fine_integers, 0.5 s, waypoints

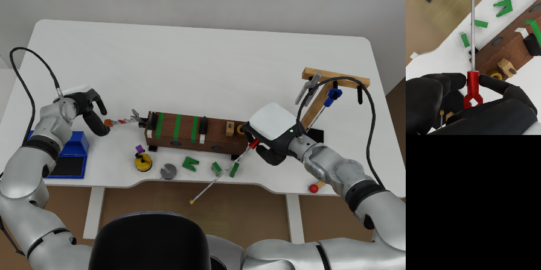R 314 -196 152, 18 14 -97, 72 65 23, 16, tips -11 96 189, -10 127 191, -17 98 120, -37 101 116, -58 102 120. L 432 196 75, -1 -32 -95, 98 20 -7, 44, tips -6 73 201, -5 132 205, 5 92 125, 26 97 121, 46 100 126. Camera -22 -13 868, 45 -7 -89, -5 -100 5
31410,-19628,15172,12224,27552,3090,1600,-1076,9561,18862,-1011,12695,19067,-1686,9790,12028,-3747,10096,11617,-5781,10247,12030,43245,19551,7484,18387,22700,-3772,4366,-555,7306,20103,-452,13202,20485,522,9218,12460,2553,9741,12138,4557,10049,12583

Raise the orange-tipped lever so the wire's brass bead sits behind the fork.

35456,-15366,15537,19522,26068,2406,0,-1076,9540,18872,-1011,12697,19069,-1686,9791,12027,-3747,10096,11617,-5781,10247,12029,43236,19537,7463,18391,22699,-3779,3995,-556,7291,20107,-452,13212,20489,521,9219,12459,2553,9742,12137,4556,10051,12578
